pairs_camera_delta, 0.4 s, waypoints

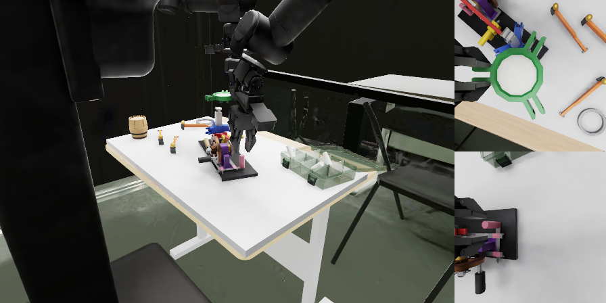R 42 -13 822, -7 80 59, -95 12 -27, 26. L 35 -204 1020, 0 92 40, 53 -34 78, 22. Camera 402, 0 -92 -40

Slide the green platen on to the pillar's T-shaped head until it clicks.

R: position x=+0 y=+0 z=+0 grip=-1 | L: position x=-17 y=+0 z=-21 rotation rx=+0.0 ry=-12.0 rz=-5.6 grip=-22
